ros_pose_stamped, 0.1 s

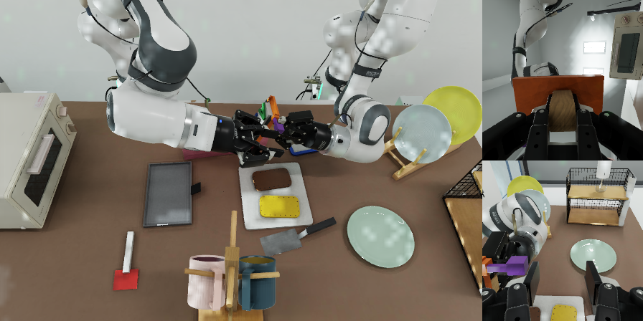R 597 71 327, -12 92 -38, 99 12 -3, 50. L 480 75 262, 6 -92 38, 5 -38 -92, 25. Camera 1059 -28 894, -59 3 -81, 2 100 3
right_pose: {position: {x: 0.5973, y: 0.0711, z: 0.3268}, orientation: {x: -0.558, y: -0.614, z: -0.362, w: 0.425}}
right_gripper: {position: 0.0496}
left_pose: {position: {x: 0.4800, y: 0.0749, z: 0.2616}, orientation: {x: -0.009, y: 0.556, z: -0.831, w: 0.038}}
left_gripper: {position: 0.0249}

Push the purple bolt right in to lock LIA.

right_pose: {position: {x: 0.5851, y: 0.0790, z: 0.3227}, orientation: {x: -0.556, y: -0.616, z: -0.361, w: 0.425}}
right_gripper: {position: 0.0497}
left_pose: {position: {x: 0.4801, y: 0.0748, z: 0.2615}, orientation: {x: -0.009, y: 0.556, z: -0.830, w: 0.037}}
left_gripper: {position: 0.0002}
